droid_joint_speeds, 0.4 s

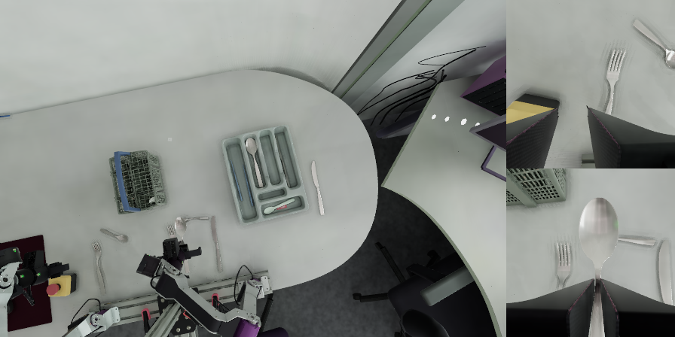R joints 55 91 61 -47 16 54, 224 -65 106, 34 1 -94, -1 -100 -1, 7. L joints 19 88 65 -73 -2 15, 223 376 129, -9 0 -100, 7 -100 0, 25. Camera 348 -358 1094, 10 -2 -99, -20 -98 0

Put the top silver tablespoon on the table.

[0.28, 0.31, 0.31, -0.09, 0.05, 0.29, 1.00, 0.00, 0.00, 0.00, 0.00, 0.00, 0.00, 0.71]
